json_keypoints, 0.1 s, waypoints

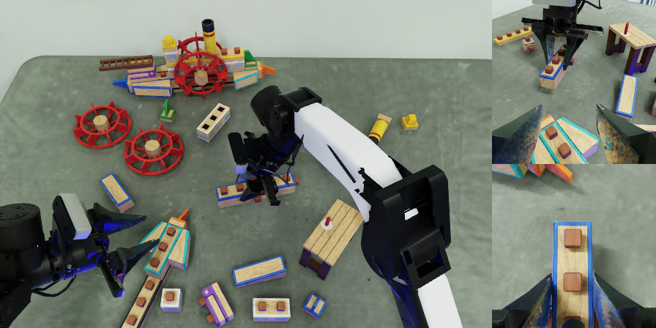R 411 -1 55, -14 47 -87, 97 24 -2, 31. L 274 151 147, 51 -77 -38, -83 -55 0, 45. Camera 5 -8 708, 58 0 -81, 1 -100 0
{"right": {"points": [427.6, -56.9, 159.6, 386.2, -7.2, 55.3, 435.9, 5.2, 54.2]}, "left": {"points": [213.2, 243.8, 193.6, 247.2, 133.3, 147.6, 301.5, 169.5, 147.3]}}

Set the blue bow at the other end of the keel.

{"right": {"points": [424.7, -55.0, 155.6, 399.2, -0.1, 51.5, 418.5, 5.1, 51.5]}, "left": {"points": [213.0, 243.9, 193.1, 246.8, 133.3, 146.8, 302.0, 170.3, 146.5]}}
